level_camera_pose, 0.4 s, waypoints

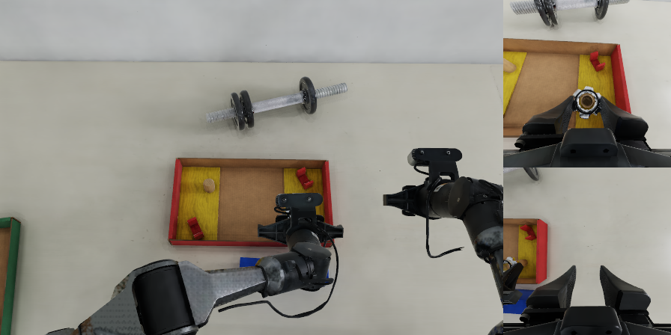R 329 773 288, -1 94 34, 100 1 -1, 41. L 106 855 277, 1 79 61, 100 -1 -1, 46. Camera 909, 1 91 42, 100 -1 0
R582693322499594534600501499041 L526714319501579561600499499046

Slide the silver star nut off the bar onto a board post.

R582693322499594534600501499042 L526718320501579561600499499000
